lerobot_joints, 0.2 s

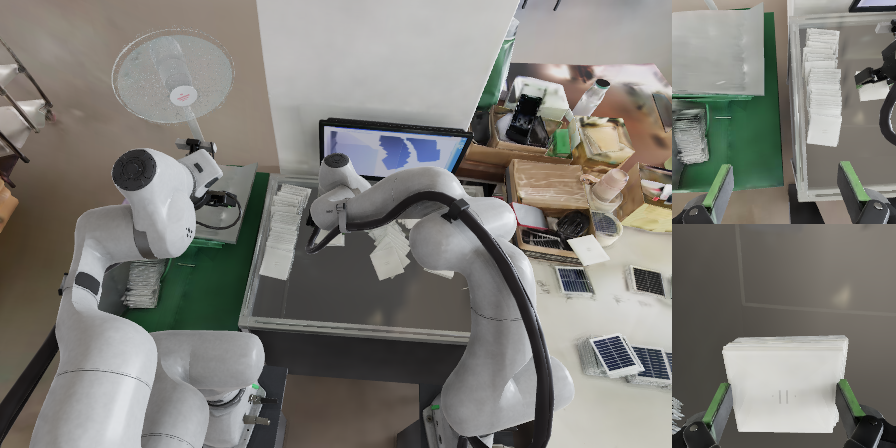R joints 21 42 17 -99 -12 138 39, 529 98 16, -4 5 -100, 9 -99 -5, 90. L joints 6 -62 7 -161 2 127 11, 349 368 382, 48 1 -88, 1 -100 0, 91. Camera -182 33 1145, 55 3 -83, 10 -99 3
{"right_j1.pos": 20.7, "right_j2.pos": 41.8, "right_j3.pos": 17.4, "right_j4.pos": -98.7, "right_j5.pos": -11.7, "right_j6.pos": 138.1, "right_j7.pos": 39.5, "right_grip.pos": 100, "left_j1.pos": 6.0, "left_j2.pos": -62.3, "left_j3.pos": 6.8, "left_j4.pos": -160.9, "left_j5.pos": 1.8, "left_j6.pos": 127.0, "left_j7.pos": 10.7, "left_grip.pos": 100}

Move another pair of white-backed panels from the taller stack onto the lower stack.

{"right_j1.pos": 24.3, "right_j2.pos": 41.4, "right_j3.pos": 14.4, "right_j4.pos": -98.4, "right_j5.pos": -15.0, "right_j6.pos": 137.5, "right_j7.pos": 44.2, "right_grip.pos": 100, "left_j1.pos": 6.0, "left_j2.pos": -62.3, "left_j3.pos": 6.8, "left_j4.pos": -160.9, "left_j5.pos": 1.8, "left_j6.pos": 127.0, "left_j7.pos": 10.7, "left_grip.pos": 100}
